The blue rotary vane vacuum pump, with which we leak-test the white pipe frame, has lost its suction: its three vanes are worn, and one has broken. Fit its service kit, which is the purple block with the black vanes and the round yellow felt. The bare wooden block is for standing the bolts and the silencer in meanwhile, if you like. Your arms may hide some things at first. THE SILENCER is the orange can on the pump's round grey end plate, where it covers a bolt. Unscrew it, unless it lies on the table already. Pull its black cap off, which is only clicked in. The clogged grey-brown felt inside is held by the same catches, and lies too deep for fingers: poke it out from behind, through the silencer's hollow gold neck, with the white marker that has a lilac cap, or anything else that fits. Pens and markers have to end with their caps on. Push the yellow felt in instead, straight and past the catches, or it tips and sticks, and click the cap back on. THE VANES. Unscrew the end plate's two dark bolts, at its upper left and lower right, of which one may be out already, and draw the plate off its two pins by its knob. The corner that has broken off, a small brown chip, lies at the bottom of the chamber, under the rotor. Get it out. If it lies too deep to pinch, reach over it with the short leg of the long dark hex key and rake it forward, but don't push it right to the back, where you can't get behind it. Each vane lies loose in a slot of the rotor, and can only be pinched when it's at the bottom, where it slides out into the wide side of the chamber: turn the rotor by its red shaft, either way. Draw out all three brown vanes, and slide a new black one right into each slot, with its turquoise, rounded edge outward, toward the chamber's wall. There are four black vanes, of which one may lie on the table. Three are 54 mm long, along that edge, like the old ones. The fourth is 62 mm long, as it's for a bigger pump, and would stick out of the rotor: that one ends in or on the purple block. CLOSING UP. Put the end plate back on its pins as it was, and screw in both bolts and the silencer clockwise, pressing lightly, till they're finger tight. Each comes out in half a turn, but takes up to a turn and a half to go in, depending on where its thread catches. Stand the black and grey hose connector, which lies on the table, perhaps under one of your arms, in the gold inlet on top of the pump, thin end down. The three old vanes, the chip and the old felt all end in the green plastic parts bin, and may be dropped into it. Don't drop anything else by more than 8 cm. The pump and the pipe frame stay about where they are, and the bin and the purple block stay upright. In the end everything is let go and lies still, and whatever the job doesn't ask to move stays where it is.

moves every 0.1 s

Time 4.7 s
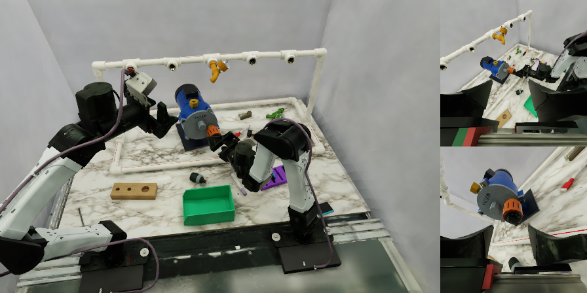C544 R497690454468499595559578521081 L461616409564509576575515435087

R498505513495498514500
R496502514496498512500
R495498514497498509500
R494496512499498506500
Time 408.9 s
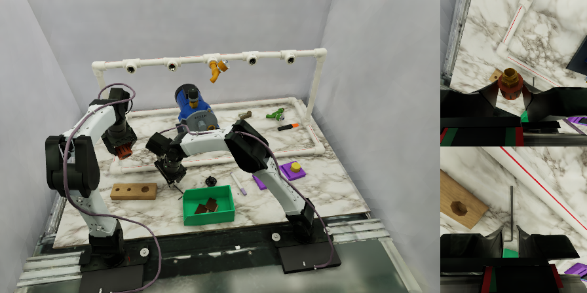C544 R452716424471590531573500569023 L408681436470587539580500561052

R499508501
R500510501
R501508501
R500505501
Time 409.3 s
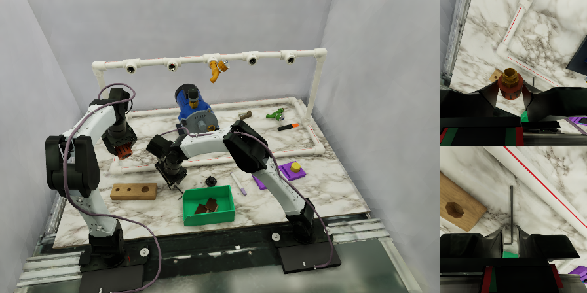C544 R453719424471590531573500569023 L408681436470587539580500561052

hold
hold
hold
hold
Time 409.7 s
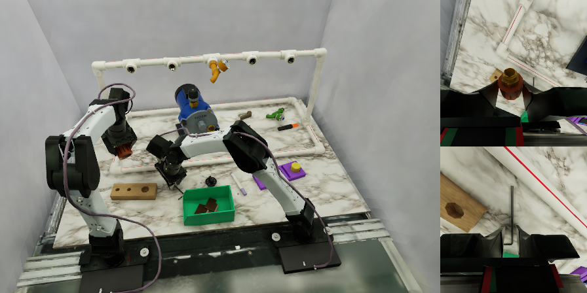C544 R452719424471590531573500569023 L408681436470587539580500561052

R500500501500500501477
R501500501500500501477
R501500501500500500487
hold
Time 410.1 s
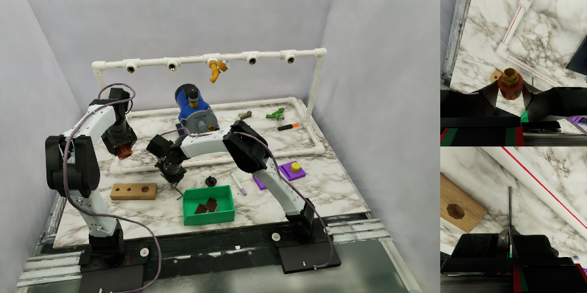C544 R452719424470590531573501569000 L408681436470587539580500561052

R502500500
R502500500
R502500500
R502500500
R502500500
R502500500
R502500500
R502500500
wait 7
R501500499500500500524
R501500499500500500524
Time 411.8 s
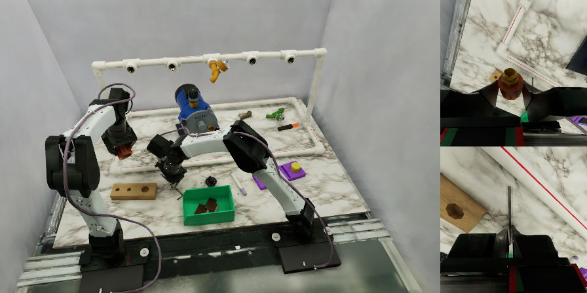C544 R452719425470590532573500569013 L408681436470587539580500561052

R501500499500500500521
R499500496
R498500496
R498500496
R499500497
R499489498
R500477498
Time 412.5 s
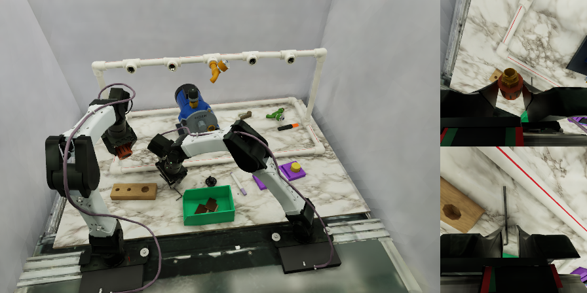C544 R453719425471590532573500568024 L408681436470587539580500561052

R500466498
R500456499
R494456501501500503500
R489458504503500506500
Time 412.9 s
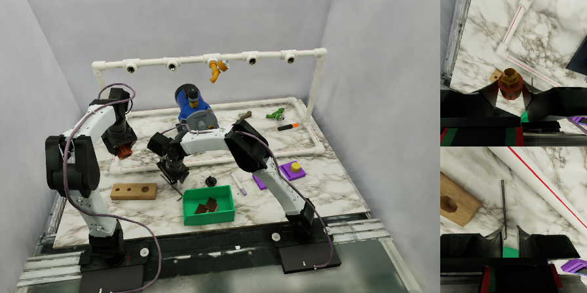C544 R456717424476593529573498569024 L408681436470587539580500561052

R488464505503501507500
R488469505503501507500
R486470505504500508500
R485469506504500509500
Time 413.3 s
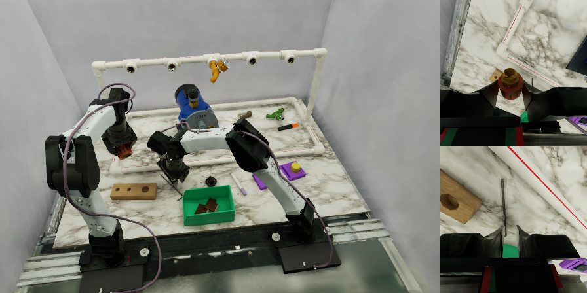C544 R456714424476593528573497569024 L408681436470587539580500561052

R485471506504500508500
R488478505503501507500
R492489503502500504500
R499502500
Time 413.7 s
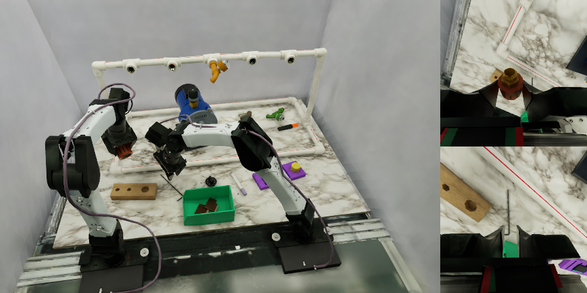C544 R453706425470590532573501568024 L408681436470587539580500561052

R501508499
R501508499
R501508499
R501508499
R502508499
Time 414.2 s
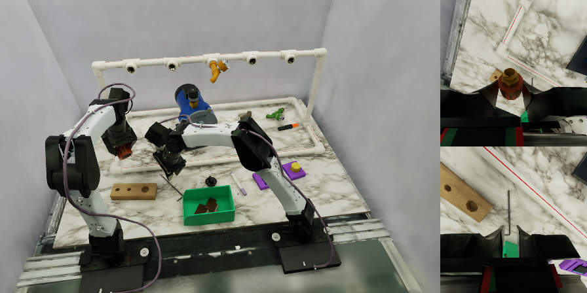C544 R452706425469589532573501569024 L408681436470587539580500561052

R503508499
R503507499
R502505500
R501504500
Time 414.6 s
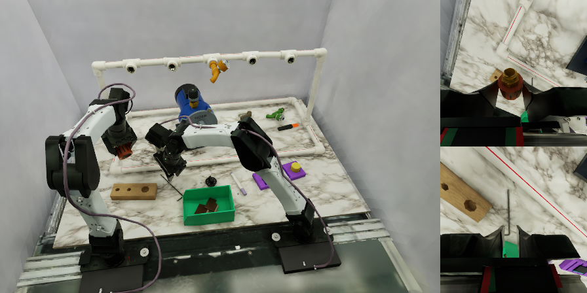C544 R453707425469590532573501569024 L408681436470587539580500561052

R501503500
R501503500
R501503500
R501503500
R501503500
R501503500
R500507499
R499510498
R498512497
R497513497
R497512497
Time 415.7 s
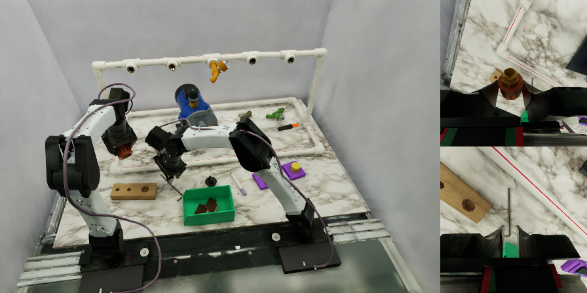C544 R453709424470590531573500569024 L408681436470587539580500561052

R497511498
R497509499
R498507500
R498505500
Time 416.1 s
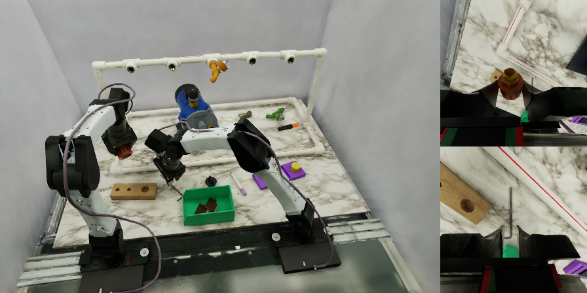C544 R452712423470590531572501569024 L408681436470587539580500561052

R499503501
R499502501
R500502501
R500502501
R500502501
hold
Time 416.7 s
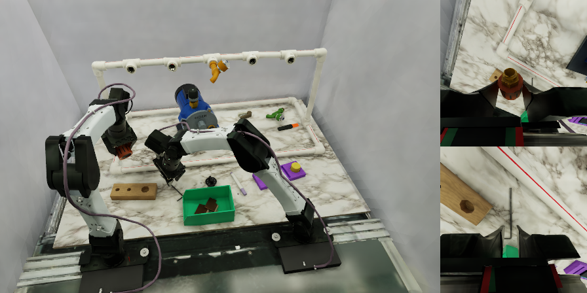C544 R452712423470590531573500569024 L408681436470587539580500561052

hold
R500505500
R500508500
R500511500
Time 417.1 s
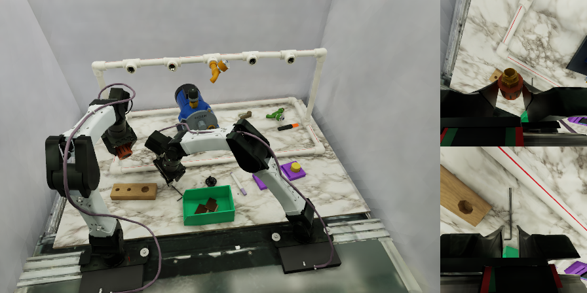C544 R452714423470590532573500569024 L408681436470587539580500561052

R500509500
R499508500
R498506501
R499507501
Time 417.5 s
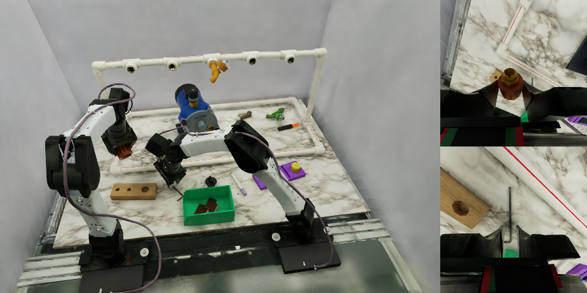C544 R452717423470590532573500569024 L408681436470587539580500561052

R499509501
R500508500
R499504500
hold
